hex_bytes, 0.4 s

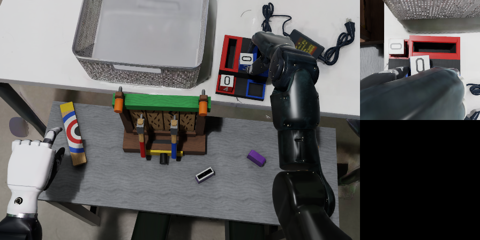R 161 815 459, -49 87 8, 14 -1 99, 36, tips -29 83 168, -31 140 177, -32 98 117, -51 101 113, -69 103 108. L -253 799 261, 18 66 73, 2 -74 67, 40, tips -12 92 170, -14 149 179, 0 104 118, 20 108 119, 38 109 119. Camera 875, 0 93 36, 100 0 0

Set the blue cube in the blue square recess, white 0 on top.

83E8006E780E7F47FD86B800800800800800800800800800800800800800800800800800800800800800859800800800800800800800800800800800800800800800
